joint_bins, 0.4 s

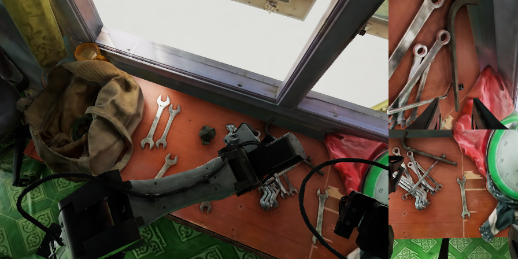R joints -14 76 97 -84 -5 -11, 267 -281 317, 46 -2 -89, -3 -100 1, 98. L joints -47 120 88 -20 -10 -109, 390 -148 99, 55 -34 -76, 71 -29 64, 28. Camera 147 -20 767, 33 12 -94, 34 -94 0

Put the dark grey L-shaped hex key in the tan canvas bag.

128 128 128 128 128 128 255 128 148 154 113 128 128 72
